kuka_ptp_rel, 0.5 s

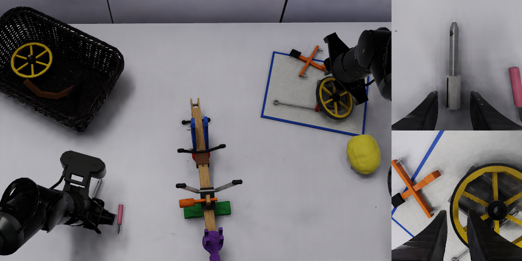R joints 5 133 -109 7 55 62, 530 -266 71, 30 7 -95, -85 -42 -30, 17. L joints -17 89 -34 5 27 -2, 258 226 24, 20 -3 -98, -26 -97 -3, 29. Camera 28 14 931, 40 0 -92, 1 -100 0

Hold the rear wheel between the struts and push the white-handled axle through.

R: PTP_REL {A1 -0.02, A2 0.57, A3 -0.18, A4 0.04, A5 -0.39, A6 -0.08}
R: GRIP(15.8)
L: PTP_REL {A1 0.03, A2 0.87, A3 0.44, A4 0.38, A5 -1.48, A6 -0.15}
L: GRIP(0.0)
